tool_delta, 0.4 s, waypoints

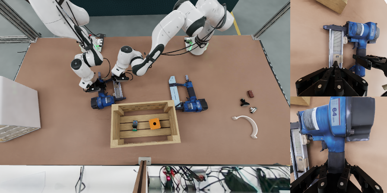R -394 917 396, 7 100 -6, -97 5 -25, 55. L -253 882 446, -38 90 -20, -88 -42 -22, 0. Camera 937, -2 94 34, 100 2 0

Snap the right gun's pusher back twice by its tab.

R500500500500500500459 L491505526500498501501
